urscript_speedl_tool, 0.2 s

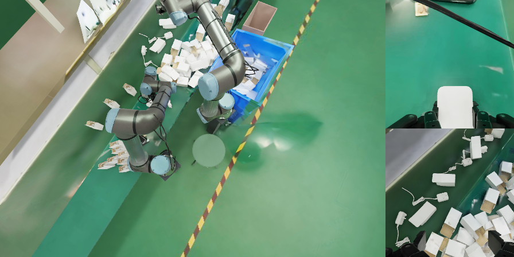R -138 904 916, -4 91 41, 99 -3 15, 88. L -329 1333 505, -19 91 -38, -90 0 44, 45. Camera 1349, 0 98 22, 100 0 0

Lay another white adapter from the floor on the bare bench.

speedl(in_tool([0.000, 0.000, 0.000, 0.00, 0.00, 0.00]), a=5) # right
rq_move(1) # right
speedl(in_tool([0.002, 0.001, 0.001, -0.01, 0.00, 0.01]), a=5) # left
rq_move(51) # left
